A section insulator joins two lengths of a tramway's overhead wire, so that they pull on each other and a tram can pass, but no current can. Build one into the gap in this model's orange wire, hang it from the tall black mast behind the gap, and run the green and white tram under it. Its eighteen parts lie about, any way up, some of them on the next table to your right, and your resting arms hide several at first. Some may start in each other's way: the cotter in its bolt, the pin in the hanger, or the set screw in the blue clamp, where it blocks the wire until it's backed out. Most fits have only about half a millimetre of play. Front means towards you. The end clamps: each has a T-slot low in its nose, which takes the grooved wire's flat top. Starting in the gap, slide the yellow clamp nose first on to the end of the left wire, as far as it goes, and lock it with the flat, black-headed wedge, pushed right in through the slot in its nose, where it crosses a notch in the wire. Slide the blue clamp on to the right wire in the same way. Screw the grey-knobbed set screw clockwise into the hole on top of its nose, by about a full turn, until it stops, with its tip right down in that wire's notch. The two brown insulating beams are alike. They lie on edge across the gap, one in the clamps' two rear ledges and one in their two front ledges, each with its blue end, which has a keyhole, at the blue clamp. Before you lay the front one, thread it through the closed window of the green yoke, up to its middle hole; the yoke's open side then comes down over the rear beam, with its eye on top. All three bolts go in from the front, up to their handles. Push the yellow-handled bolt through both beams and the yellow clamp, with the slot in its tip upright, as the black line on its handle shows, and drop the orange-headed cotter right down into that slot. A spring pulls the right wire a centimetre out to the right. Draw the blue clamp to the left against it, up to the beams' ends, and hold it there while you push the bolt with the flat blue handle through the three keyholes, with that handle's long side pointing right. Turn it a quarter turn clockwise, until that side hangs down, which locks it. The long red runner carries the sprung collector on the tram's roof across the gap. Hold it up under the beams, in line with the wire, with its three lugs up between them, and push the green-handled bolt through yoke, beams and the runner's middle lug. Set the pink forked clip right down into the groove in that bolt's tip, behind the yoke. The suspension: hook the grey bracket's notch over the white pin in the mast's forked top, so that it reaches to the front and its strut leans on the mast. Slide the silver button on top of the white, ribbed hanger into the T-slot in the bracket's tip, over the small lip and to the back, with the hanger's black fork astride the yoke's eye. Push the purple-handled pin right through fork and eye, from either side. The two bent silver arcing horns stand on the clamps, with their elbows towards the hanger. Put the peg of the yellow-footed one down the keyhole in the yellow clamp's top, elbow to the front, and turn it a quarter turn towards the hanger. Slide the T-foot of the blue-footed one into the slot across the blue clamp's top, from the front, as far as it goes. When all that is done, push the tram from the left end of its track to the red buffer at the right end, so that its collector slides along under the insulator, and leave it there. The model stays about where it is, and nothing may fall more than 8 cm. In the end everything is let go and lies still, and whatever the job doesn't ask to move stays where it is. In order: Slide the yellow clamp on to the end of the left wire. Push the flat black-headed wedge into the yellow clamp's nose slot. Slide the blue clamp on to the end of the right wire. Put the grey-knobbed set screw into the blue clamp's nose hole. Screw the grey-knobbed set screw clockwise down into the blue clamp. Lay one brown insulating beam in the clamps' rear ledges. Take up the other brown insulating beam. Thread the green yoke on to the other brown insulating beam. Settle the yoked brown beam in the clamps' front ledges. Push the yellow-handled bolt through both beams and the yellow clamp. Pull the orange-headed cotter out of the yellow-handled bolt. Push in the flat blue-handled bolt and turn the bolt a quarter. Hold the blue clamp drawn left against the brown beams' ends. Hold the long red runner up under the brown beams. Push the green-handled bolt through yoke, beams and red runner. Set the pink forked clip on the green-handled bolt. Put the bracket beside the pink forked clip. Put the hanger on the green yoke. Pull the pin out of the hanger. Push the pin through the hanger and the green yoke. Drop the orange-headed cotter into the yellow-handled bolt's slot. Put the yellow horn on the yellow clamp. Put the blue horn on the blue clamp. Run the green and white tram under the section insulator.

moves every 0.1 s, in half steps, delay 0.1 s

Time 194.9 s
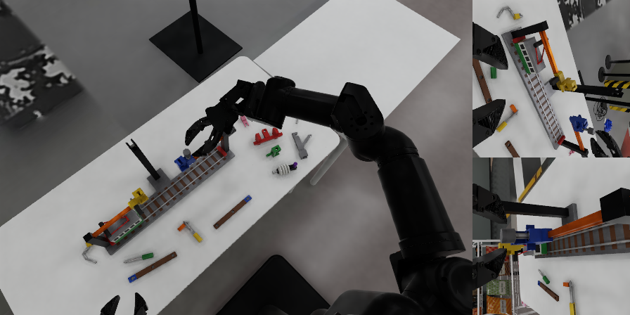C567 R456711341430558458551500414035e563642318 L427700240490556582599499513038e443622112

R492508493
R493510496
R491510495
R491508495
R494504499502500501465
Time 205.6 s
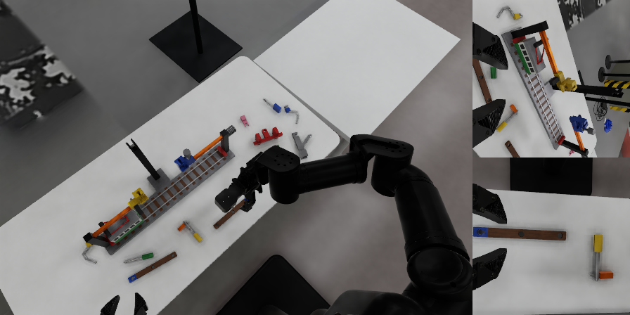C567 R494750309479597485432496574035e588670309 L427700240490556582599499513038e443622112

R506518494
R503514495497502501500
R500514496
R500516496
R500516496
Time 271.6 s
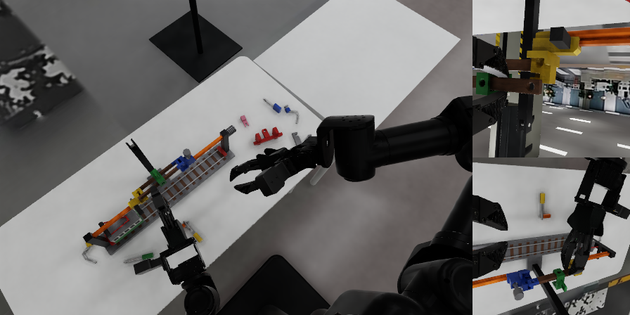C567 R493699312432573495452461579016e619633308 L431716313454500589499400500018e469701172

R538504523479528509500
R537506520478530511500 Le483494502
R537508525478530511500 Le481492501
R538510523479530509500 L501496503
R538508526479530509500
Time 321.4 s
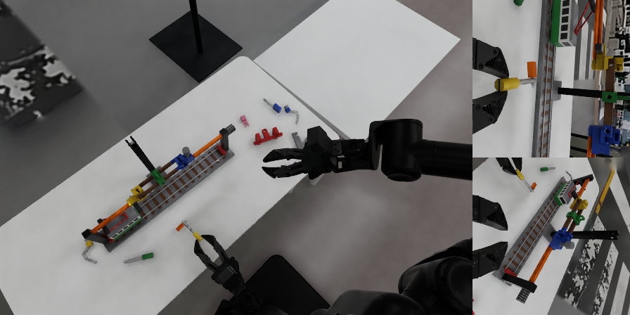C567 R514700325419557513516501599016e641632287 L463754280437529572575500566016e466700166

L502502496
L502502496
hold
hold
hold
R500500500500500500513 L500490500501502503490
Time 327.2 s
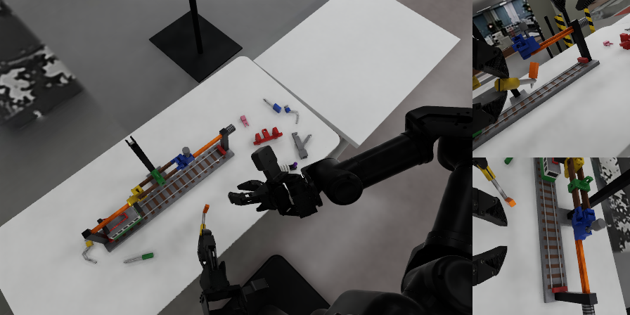C567 R492716311440575528570531564028e609640313 L468727281470546584469579446016e440682169

R472516489486518501500 L486526513497496505490
R463520489481526501500 L480532516498494508490
R459522484479526500500 L480538519498492508490
R458520486479526500500 L476540519499492506490
R459520487481526501500 L481530517497494505490
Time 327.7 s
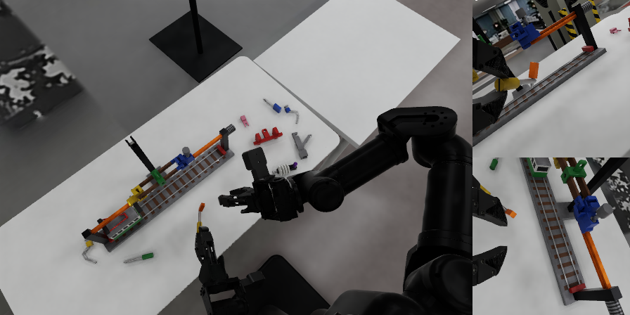C567 R485721308446580528581539544028e598644316 L465734285465545582468576444016e443685172

R458520486481526501500 L484522512498496504490
R458522486479528500500 L493510508
R457520488479528500500 L497504501
R457520488479526500500
R458520489479526500500
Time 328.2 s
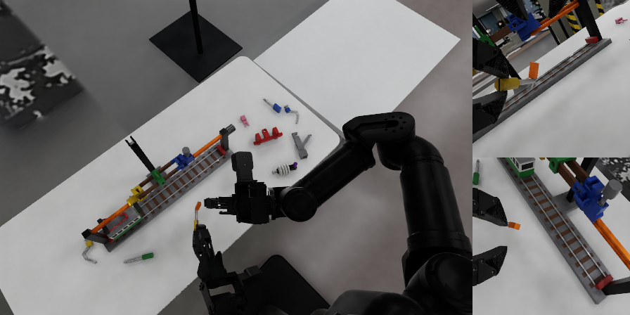C567 R475727305453585525588544515028e582651317 L462738286462546580467575442016e445686174

R457520490481526501500
R459520491484526500500
R473512494488516500500
R482514499495506502500
R485518506497504501500
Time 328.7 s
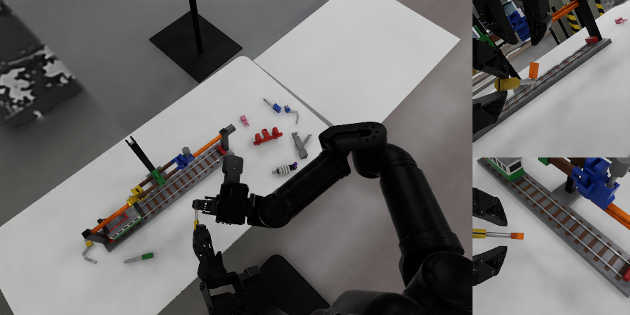C567 R467732303458588522589545492028e571658315 L462738286462546580467575442016e445687174

R486520501
R487514499
R490508501499502502500
R493508501
R492510502
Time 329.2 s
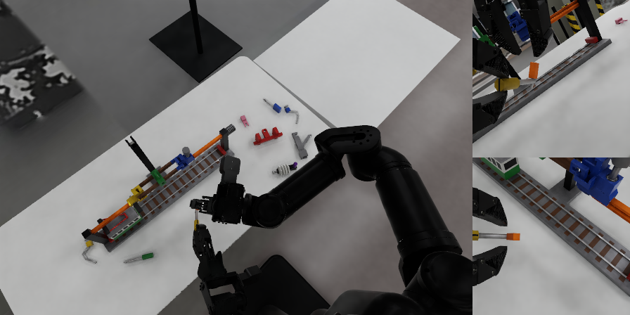C567 R465736303458588521589544490028e569660314 L462738286462546580467575442016e445687174

R490512501
R492510502
R496504500
R496500500
R496498498
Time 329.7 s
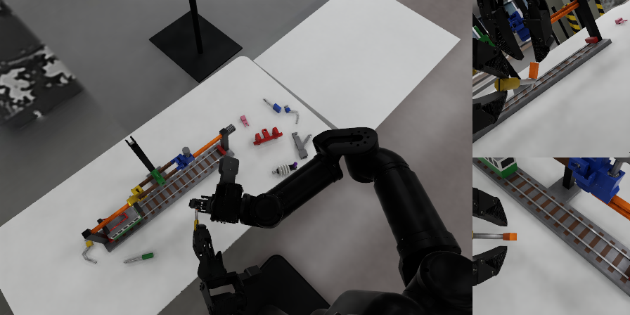C567 R464739304458588521589545490028e568661313 L462738286462546580467575442016e445687174

R496498498
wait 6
R498508499
R496514498
R496520498498498499500
R496522500
R496520503
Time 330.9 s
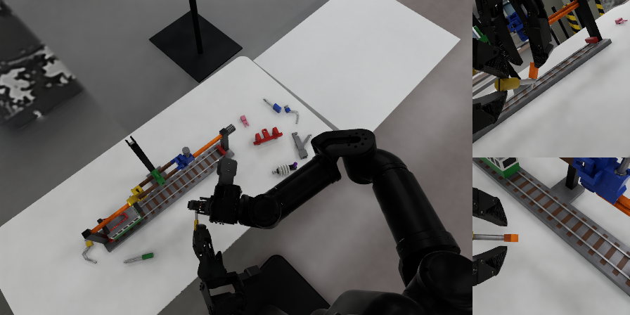C567 R462741303458588520589545490028e567662313 L462738286462546580467575442016e445687174

R495516502
R496514503
R497514505
R497514505
R498514504
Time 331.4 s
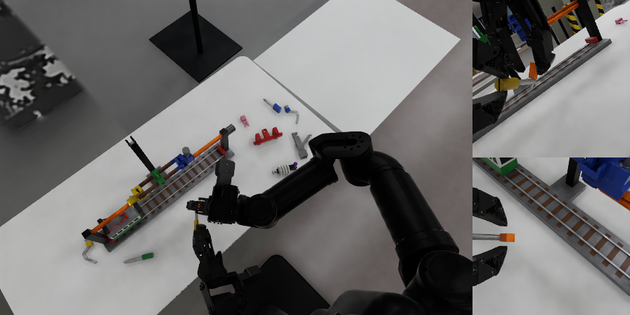C567 R461744304457588520589545490028e566663312 L462738286462546580467575442016e445687174

R499508502500500500472
R502504501500500500472
R502502501501500498478
R502502501501500498489
R502502501500500500489
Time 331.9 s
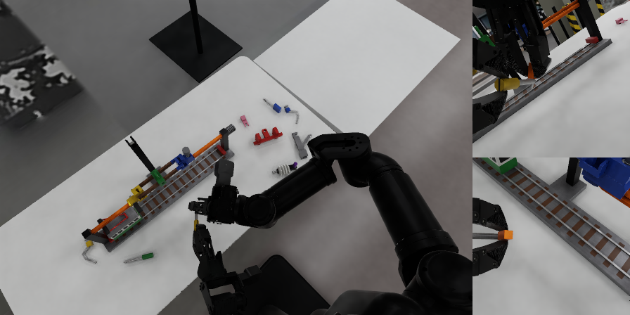C567 R460745304458588520589545490012e565664312 L462738286462546580468575442016e445687174

R502502501500500500489
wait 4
R502498501
R503496504
R505492507
R507490508
R505490507
R503492506
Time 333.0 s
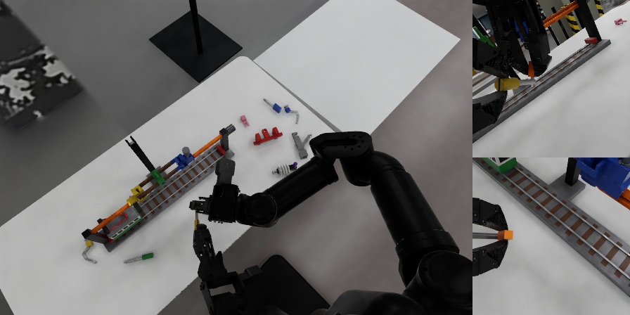C567 R461745305457588520589545491012e566663312 L463738287462545581467575442016e445687174

R502494505
R500496504
R501496503
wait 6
R501498503
R503496504
R504490509
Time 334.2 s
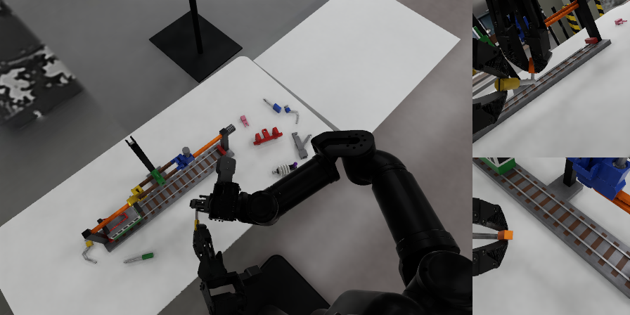C567 R462743306458588520589545491012e567662313 L462738287462545581467575442016e445687174

R508486511
R508480514
R507476516
R506476515
R505480512
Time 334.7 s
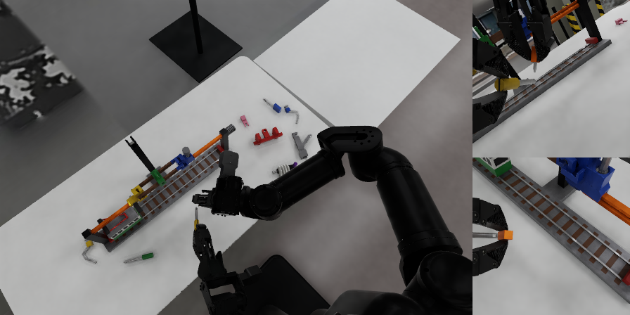C567 R464740309458588520589544490012e570660314 L462738287462545581468575442016e445687174

R503490504
R499496502
hold
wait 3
L498498499502498496490
L496496495504498493490
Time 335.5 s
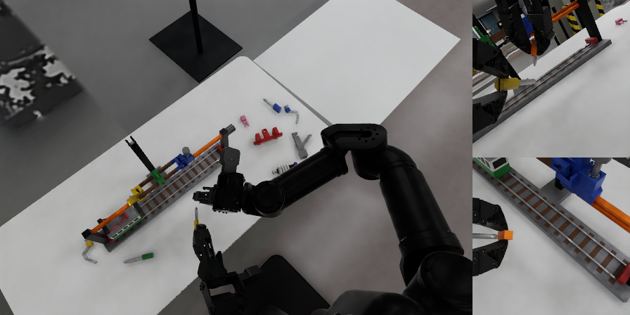C567 R465738310458588520589545490012e571659315 L462738287462545581468575442016e445686174

L491492491507496483490
L489490487509496475490
L487484486512494470490
L488482484514492467490
L488482484516492463490
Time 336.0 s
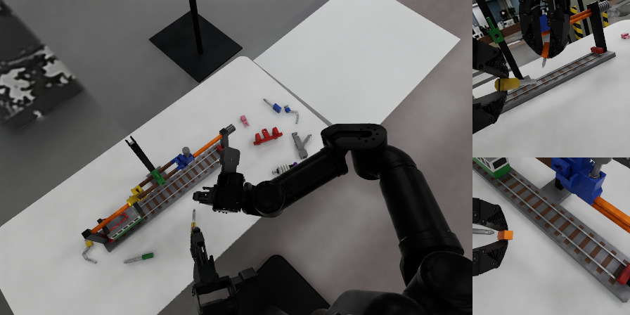C567 R465738310458588520589545490012e571659315 L459736284467546582485583447016e443685166

L488482484516492463490
L484480487515492465490
L487480491516492463490
L484482491518492464490
L485482490517492466490
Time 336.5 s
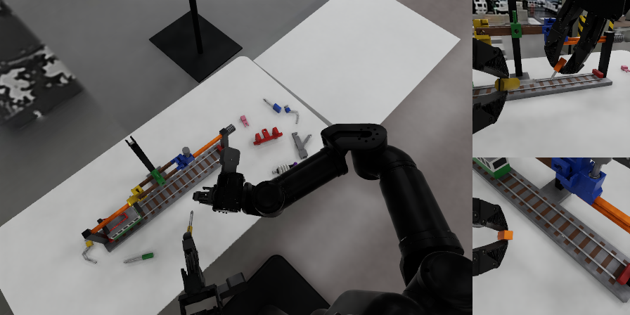C567 R465738310458588520589545490012e571659315 L457734280477545586517589458016e443683152

L483484489514490467490
L484484491515490465490
L485486494515492465490
L482488492515492465490
L481488494515490465490
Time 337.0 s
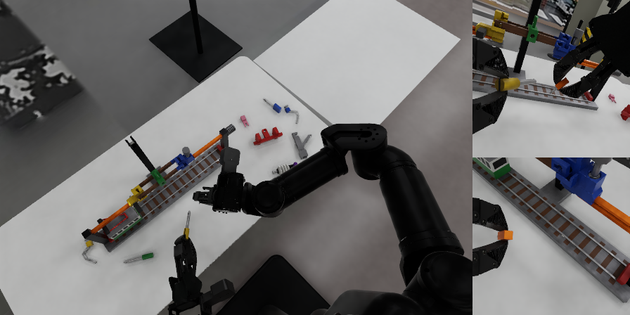C567 R465738310458588520589545490012e571659315 L455731278486540590548583471016e444680141

L481490494514490467490
L483492493514492467490
L482494492514492467490
L482494492514490467490
L482494495514490467490
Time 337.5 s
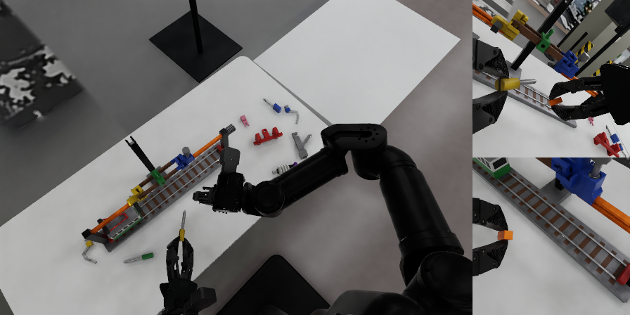C567 R465738310458588520589545490012e571659315 L452728277491532594574566485016e445679135

L485496494515490465490
L482498495515490465490
L486498497513490464490
L488498498512492466490
L490496497514492467490
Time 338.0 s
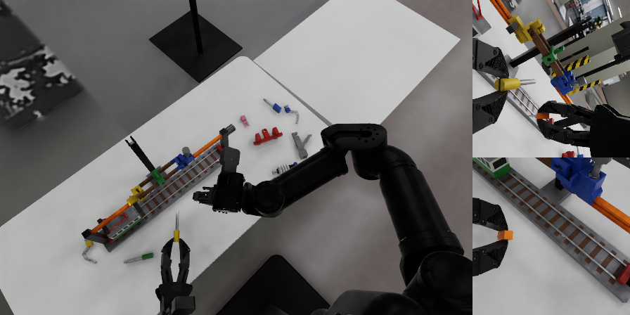C567 R465738310458588520589545490012e571659315 L449727276492523597592540498016e448680133

L489498496513492464490e531522494
L490500497513492464490e531524497
L488498498513490464490
L488498500513490464490
L490498501515492465490
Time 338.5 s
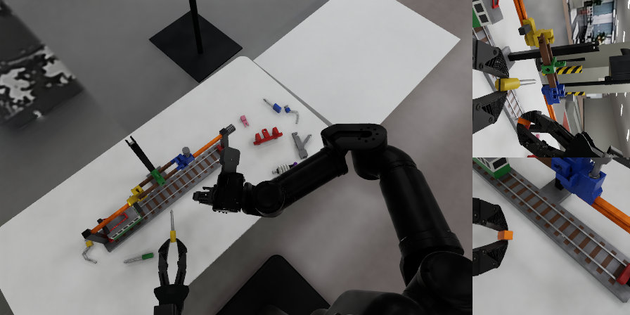C567 R465738310458588520589545490012e571659315 L447726275492514599599512507016e454684132

L493500501515492465490
L491500500513490464490
L492498502513490464490
L492498502512492466490
L494500503513492464490
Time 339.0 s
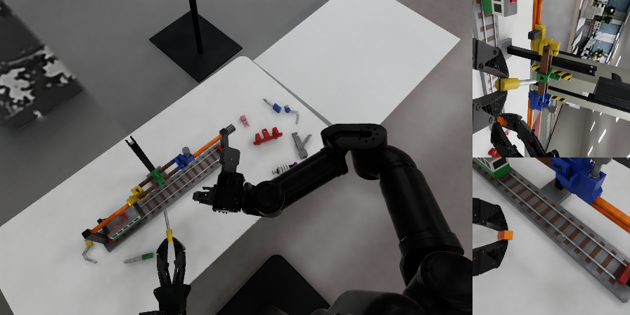C567 R465738310458588520589545490011e571659315 L445725276487504599596475514016e461690133

L492498502515492465490
L494498503515492465490
L493500505513490464490
L494498506513492464490
L494498506513492464490
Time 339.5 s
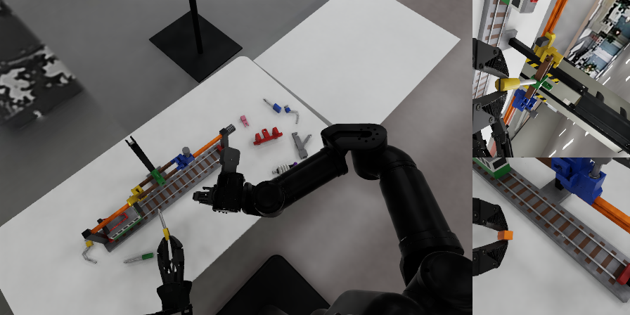C567 R465738310458588520589545490011e571659315 L444724277481497598582444515016e467694136

L493498505512492466490
L496498507515492465490
L493498508515492465490
L493500508513492464490
L493498508513492464490
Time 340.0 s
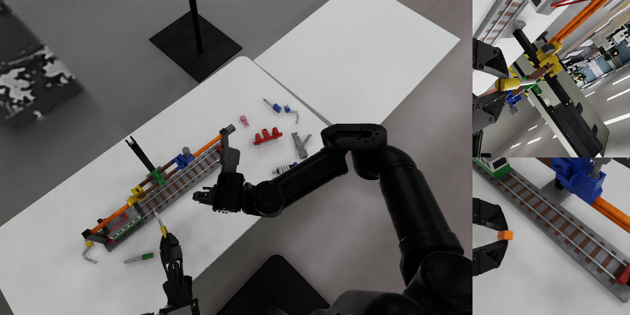C567 R465738310458588520589545490011e571659315 L442723279472493596559420511016e474698139

L497498510513492464490e538516514
L498498512515492465490
L496498511515492465490
L497502514512492466490
L497502514511494467490
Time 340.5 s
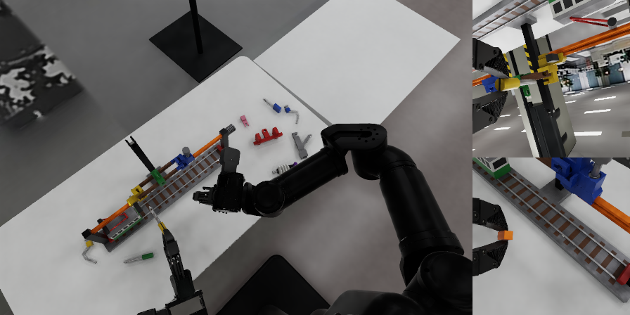C567 R465738310458588520589545490011e571659315 L441723282463492593530405504016e482701142

L499500511510496478490
L498498508508496482490
L499504511509494475490
L500502509507496479490
L501502507505498487490
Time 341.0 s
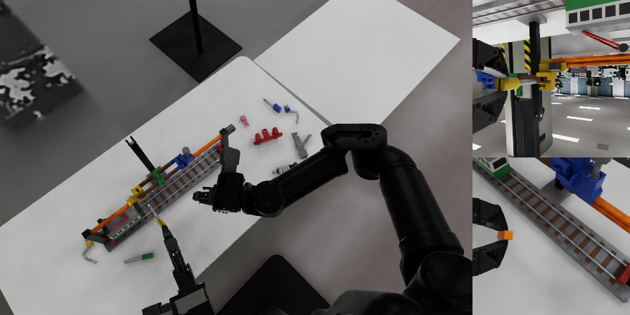C567 R465738310458588520589545490011e571659315 L441723285458493590509400496016e486703146

L497502501501498494490
hold
Le491500500
Le491500500
hold
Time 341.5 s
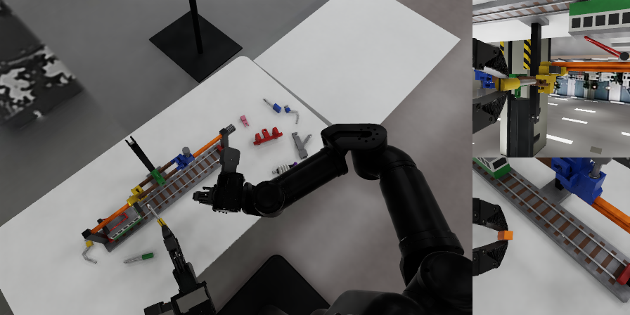C567 R465738310458588520589545490011e571659315 L440724285456494590504400495016e487703147

L501496503
hold
hold
hold
hold
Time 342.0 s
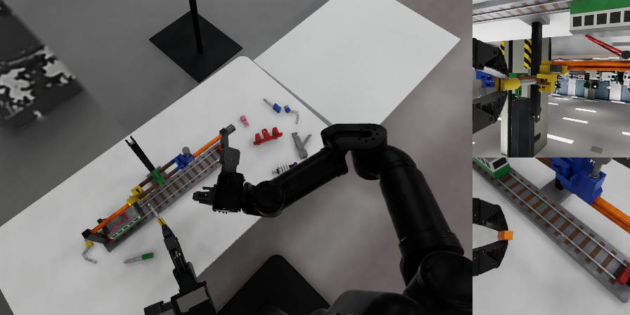C567 R465738310458588520589545490011e572659315 L441724286457494590505400495016e486703147

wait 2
R502498501504498502490
R506494501504496505490
R517492502509490509490
R524488506515486515490
R534490505517484519490
R538488502521480520490
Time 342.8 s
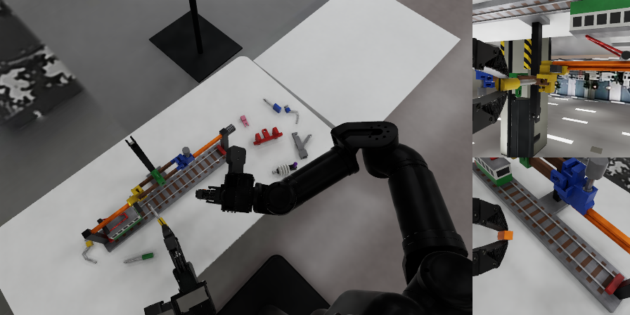C567 R467734312448582524584554501011e579657315 L440724286457494590504400495016e486703147

R539490503521478520490
R538490501521478520490
R536492501519478520490
R534494500519478520490
R530494503519478520490
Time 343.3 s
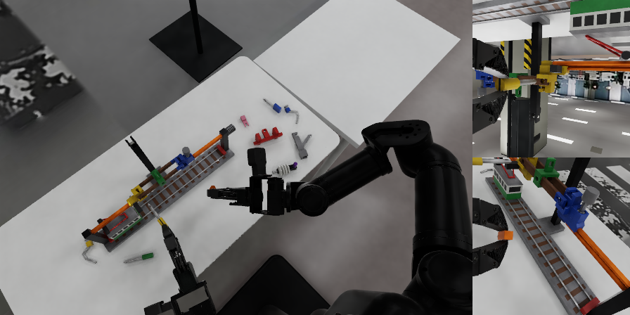C567 R474729314427563526568567528011e597654314 L440724286457494590504400495016e486703147

R531498501520476518490
R529500505520476518490
R528502506520478518490
R527502506521476516490
R528502504519474515490
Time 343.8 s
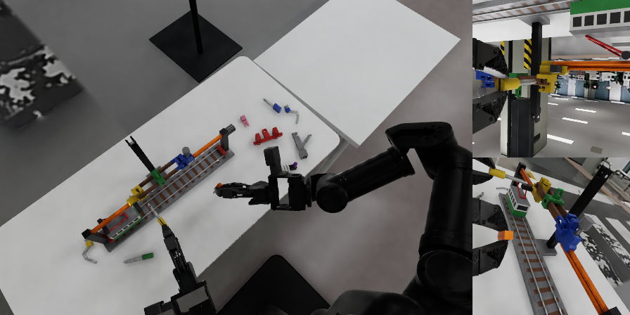C567 R479726315412543518546570554011e608652311 L440724286457494590504400495016e486703147

R526500507519476515490
R524502506522476514490
R522504505522474514490
R521502507520474513490
R521502507520474513490
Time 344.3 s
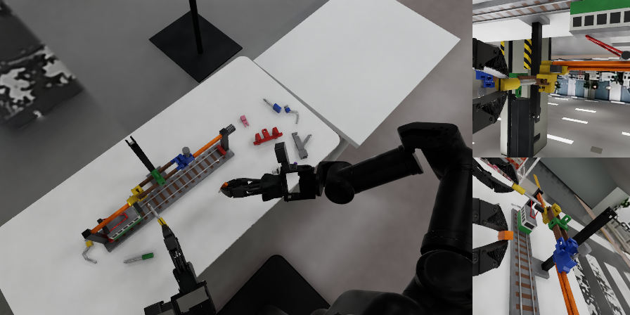C567 R483724315404527502519564575011e611651310 L440724286457494590504400495016e486703147

R519502506520472513490
R518504505521472512490
R514504503521472512490
R514502503521472512490
R514504503522472510490
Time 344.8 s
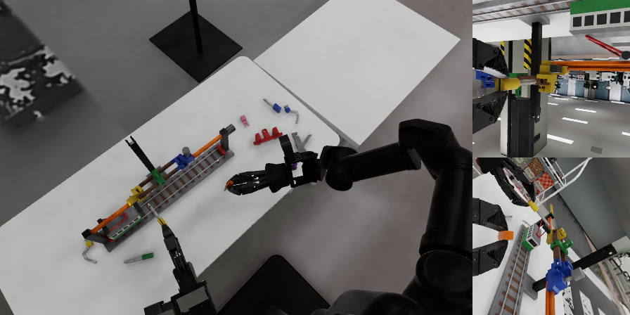C567 R487723316403516481491549586011e608653311 L440724286457494590504400495016e486703147

R514504503522472510490
R510504503522470510490
R510502503523470508490
R507502504525470509490
R506500506525470509490
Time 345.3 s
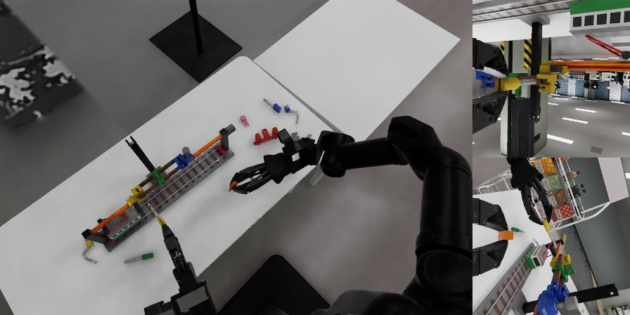C567 R491724315410514458464531588011e601656312 L440724286457494590504400495016e486703147

R507502504523472508490
R507502504524472506490
R505504503525470505490
R504502502525470505490
R503502504525472505490
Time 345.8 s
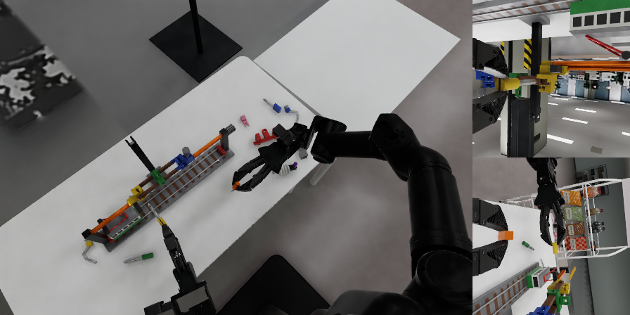C567 R493724315424520439439511579011e592659314 L440724286457494590504400495016e486703147

R504504502526472503490
R502504501526472503490
R499500502515484501490
R498500504506494501490
hold
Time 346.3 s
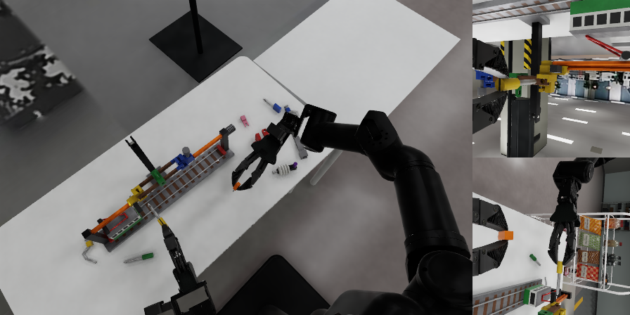C567 R493724316436530429425496566011e583660314 L440724286457494590504400495016e486703147

hold
R500502496
R500502496
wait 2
R502504496509488500490
R504506497521478500490
R499504502527474501490
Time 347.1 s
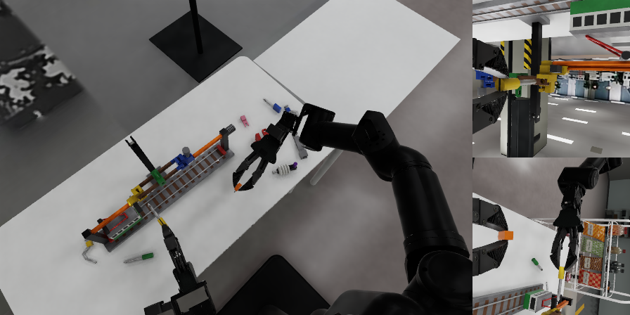C567 R494726315441534426421493560011e581660314 L440724286457494590504400495016e486703147

R499502506530474500490
R498506504528474499490
R499504502528474499490
R499506502529476498490
R498506504530476498490
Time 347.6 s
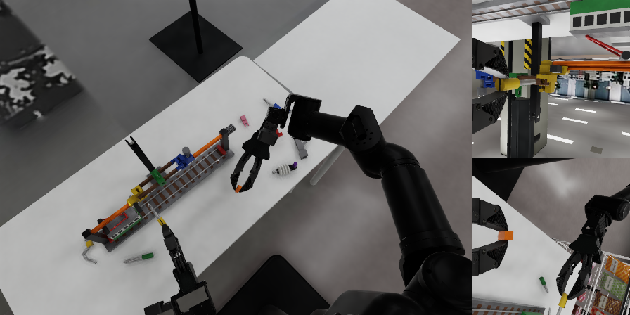C567 R495727314460553425409482536011e573658315 L440724286457494590504400495016e486703147

R496504500530476498490
R495506497529478498490
R495504497531478497490
R495506497531478497490
R493504496531480497490
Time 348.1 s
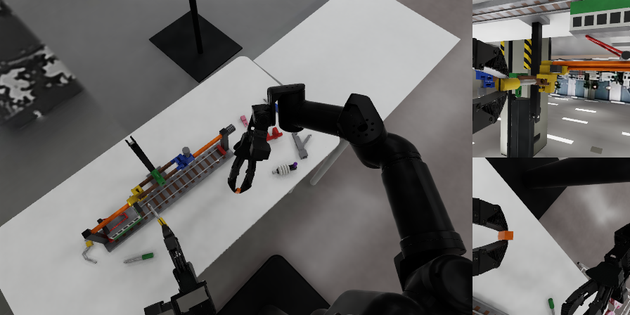C567 R494730314476573436403478511011e569649318 L440724286457494590504400495016e486703147

R494508499531482497490
R491508495531480497490
R491508495534482496490
R490510492534484496490
R490510490533484498490
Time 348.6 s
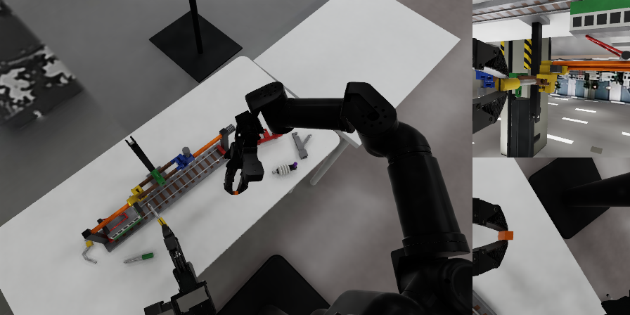C567 R492734314488590458402482488011e569638319 L440724286457494590504400495016e486703147

R490514490533486498490
R488514489535486499490
R486514488536486497490
R486516483536488497490
R485520482535490499490
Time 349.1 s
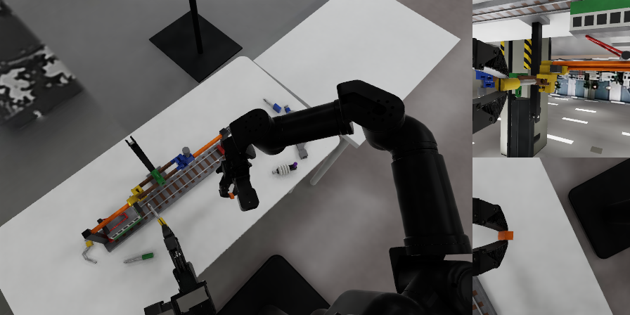C567 R488738313494599488404490473011e567632320 L440724286457494590504400495016e486703147

R485522482535490499490
R482524483537490500490
R480526482536492501490
R479532477536494501490
R477538476536496501490
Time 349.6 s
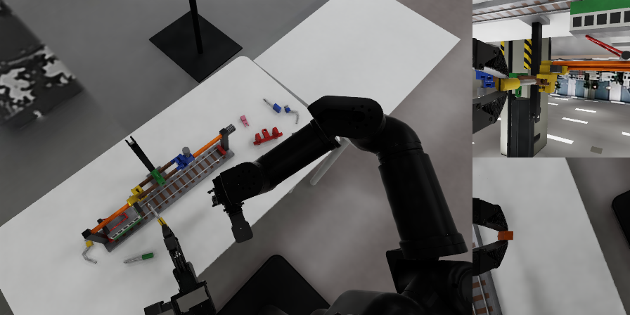C567 R482743311492597521406500465011e557632317 L440724286457494590504400495016e486703147

R473542474535496503490
R476544478532498504490
R488532484518500501490
R493530492512500500490
R490528501512500502490
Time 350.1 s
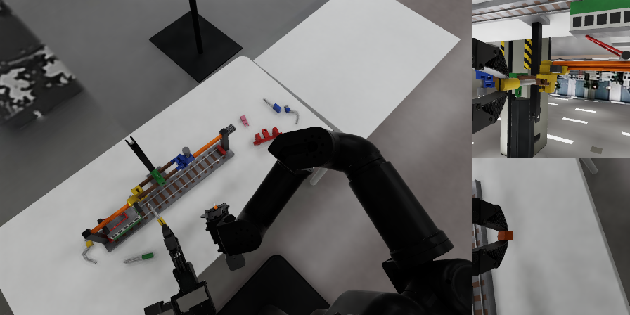C567 R476751306489589544407506464011e541640310 L440724286457494590504400495016e486703147

R492532493511500501490
R500520500507502499490
R499516502e503528495
R501516503504500500490e510530499
R504520500
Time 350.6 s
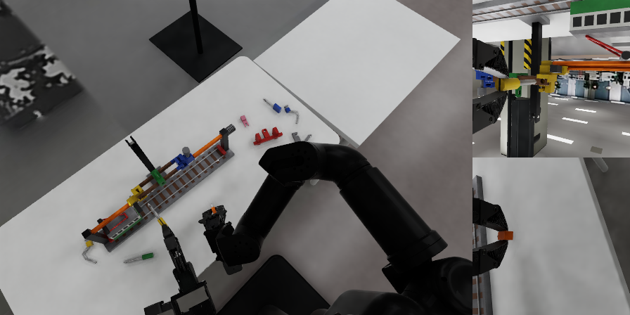C567 R473756305487585551407508464011e537646306 L440724286457494590504400495016e486703147

R502518501
R499510502
R499510502
R499512502
R499508502e509518500
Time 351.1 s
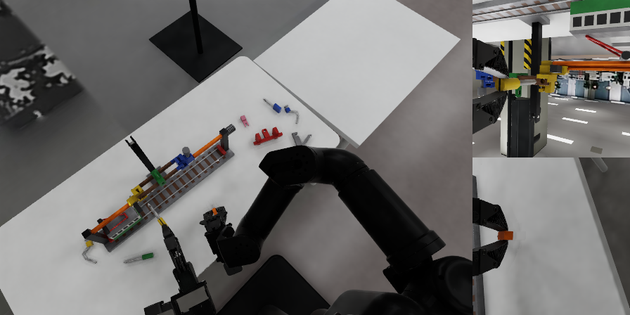C567 R474759305488585551407508464011e537650305 L440724286457494590504400495016e486703147

R502504501e511516501
R504502502
hold
hold
R503500504
hold
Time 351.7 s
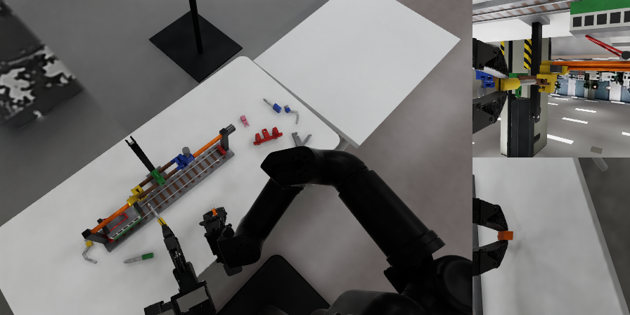C567 R474760305488585551407508464011e538652305 L440724286457494590504400495016e486703147

hold
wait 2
R502506501502498501490
R501512503
R504518502501498503490
R502516501
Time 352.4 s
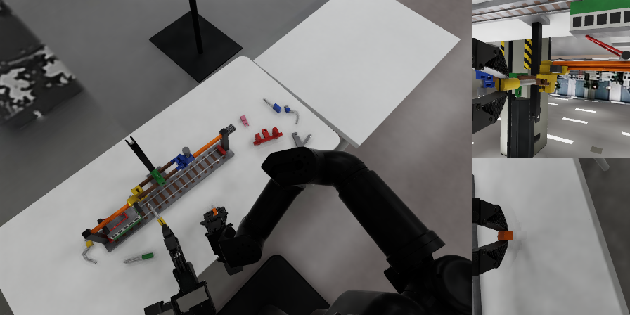C567 R474761306487585552407508463011e539653305 L440724286457494590504400495016e486703147

R503514499
R502510501e513520501
R500508500e513520501
R503508499
hold
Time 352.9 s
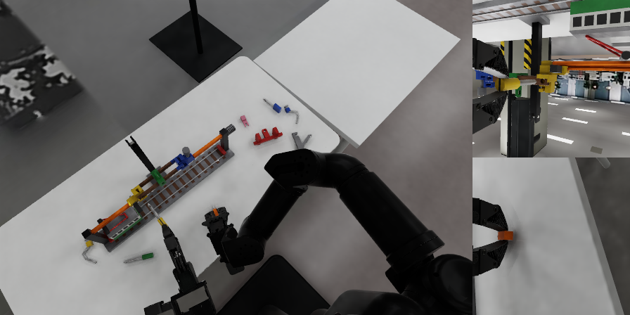C567 R474764306486584552407507463011e541656305 L440724286457494590504400495016e486703147

hold
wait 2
R498500499500500500514
R498500499500500500514
R500500500500500500512
R501500498500500500506
